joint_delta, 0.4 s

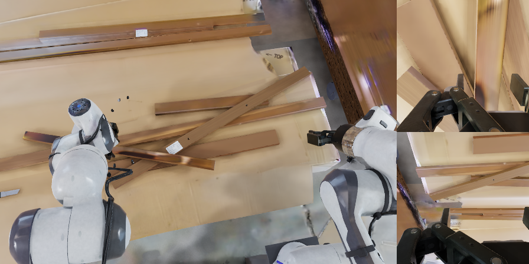R joints -4 -62 -8 -159 -4 127 -8, 354 -400 407, 50 -2 -87, 2 100 -1, 88. L joints -37 22 32 -126 -23 139 121, 533 277 74, -7 -4 -100, 93 -35 -5, 60. Camera 97 19 1260, 35 -6 -93, -18 -98 0

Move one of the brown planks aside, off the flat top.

L505513495509492502505501
